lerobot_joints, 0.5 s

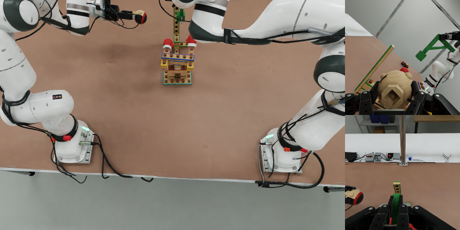R joints 57 6 0 -101 -45 127 77, 474 0 439, 70 3 -71, 4 -100 -1, 14. L joints 15 27 -24 -117 -82 103 100, 543 200 260, -7 -99 -8, -76 1 65, 65. Camera -307 -3 1138, 36 2 -93, 5 -100 -1
{"right_j1.pos": 57.3, "right_j2.pos": 5.6, "right_j3.pos": -0.2, "right_j4.pos": -101.3, "right_j5.pos": -44.7, "right_j6.pos": 127.1, "right_j7.pos": 76.9, "right_grip.pos": 16, "left_j1.pos": 14.9, "left_j2.pos": 26.9, "left_j3.pos": -24.2, "left_j4.pos": -116.6, "left_j5.pos": -81.5, "left_j6.pos": 103.3, "left_j7.pos": 99.9, "left_grip.pos": 73}

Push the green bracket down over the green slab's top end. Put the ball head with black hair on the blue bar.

{"right_j1.pos": 57.7, "right_j2.pos": 9.0, "right_j3.pos": -0.1, "right_j4.pos": -97.2, "right_j5.pos": -45.0, "right_j6.pos": 125.8, "right_j7.pos": 76.0, "right_grip.pos": 0, "left_j1.pos": 14.5, "left_j2.pos": 27.4, "left_j3.pos": -23.9, "left_j4.pos": -116.2, "left_j5.pos": -81.5, "left_j6.pos": 103.6, "left_j7.pos": 100.1, "left_grip.pos": 28}
